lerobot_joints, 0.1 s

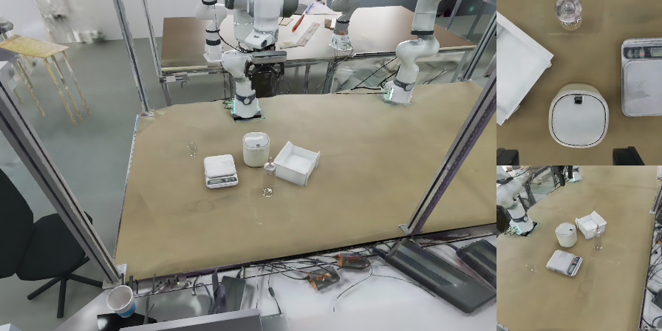R joints 1 -8 -2 -99 -1 91 1, 513 -17 455, -2 0 -100, -2 -100 0, 64. Camera 1590 -277 1051, -72 13 -68, 18 98 0
{"j1.pos": 1.0, "j2.pos": -7.7, "j3.pos": -2.3, "j4.pos": -99.3, "j5.pos": -0.8, "j6.pos": 91.1, "j7.pos": 0.8, "grip.pos": 100}

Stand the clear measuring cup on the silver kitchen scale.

{"j1.pos": -0.8, "j2.pos": -12.4, "j3.pos": -4.6, "j4.pos": -109.6, "j5.pos": -1.5, "j6.pos": 97.2, "j7.pos": -3.1, "grip.pos": 100}
